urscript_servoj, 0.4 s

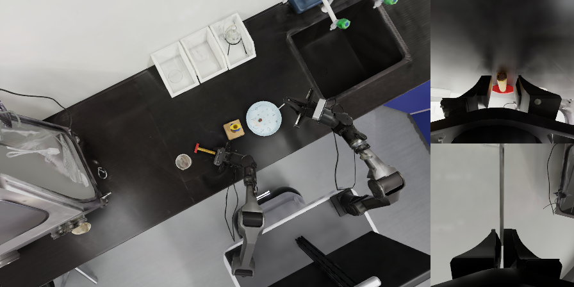R joints 0 112 -87 -69 -42 63, 558 -157 338, 78 63 1, -63 78 1, 2. L joints -31 141 -101 58 56 -113, 515 183 17, 54 50 -68, -72 69 -6, 31. Camera 461 208 1237, 8 -4 -100, -45 -89 0
servoj([0.0056, 1.9504, -1.5234, -1.2001, -0.7367, 1.0992]) # right
rq_move(249) # right
servoj([-0.5422, 2.4675, -1.7621, 1.0110, 0.9767, -1.9772]) # left
rq_move(167) # left

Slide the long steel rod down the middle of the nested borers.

rq_move(255) # right
servoj([-0.3820, 2.3520, -1.8096, 0.6111, 0.8860, -1.5487]) # left
rq_move(164) # left
